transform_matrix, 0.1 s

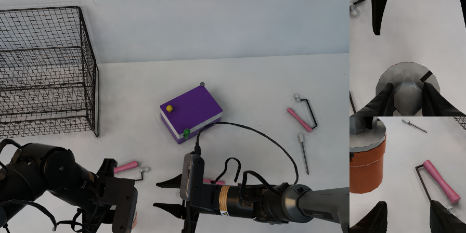R 211 9 98, 24 86 -45, 97 -20 15, 35. L 174 90 142, -7 -33 -94, -97 23 0, 21. Camera 10 -6 783, 49 -3 -87, -6 -100 0
right matrix: -0.042 0.969 0.244 0.211 0.472 -0.196 0.860 0.009 0.881 0.151 -0.449 0.098; gripper: 0.035
left matrix: -0.214 -0.974 -0.074 0.174 -0.917 0.226 -0.329 0.090 0.337 -0.003 -0.941 0.142; gripper: 0.021

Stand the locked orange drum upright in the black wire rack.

right matrix: 0.101 0.881 0.462 0.299 0.510 -0.445 0.737 0.000 0.854 0.162 -0.494 0.119; gripper: 0.034
left matrix: 0.147 -0.981 0.125 0.215 -0.922 -0.182 -0.342 0.125 0.359 -0.064 -0.931 0.184; gripper: 0.000
